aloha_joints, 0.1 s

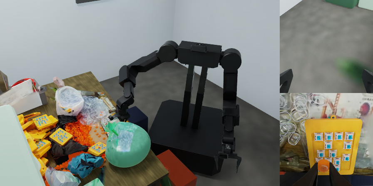R joints -7 53 27 -97 -67 -59 71, 419 -429 70, 0 0 -100, -63 -78 0, 16. L joints 6 -10 0 85 1 -1 -35, 609 279 78, 83 9 -55, 1 -99 -15, 99. Torso joints 200. Base. Camera 1624 100 1222, -78 -26 -56, -32 95 0
[0.107, -0.169, -0.002, 1.487, 0.016, -0.009, -0.610, 0.99, -0.125, 0.925, 0.464, -1.691, -1.171, -1.030, 1.244, 0.16, 0.200, 0.000, 0.000, 0.000]

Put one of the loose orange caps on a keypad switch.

[0.107, -0.169, -0.002, 1.487, 0.016, -0.009, -0.610, 0.99, -0.125, 0.926, 0.500, -1.716, -1.193, -1.057, 1.214, 0.13, 0.200, 0.000, 0.000, 0.000]
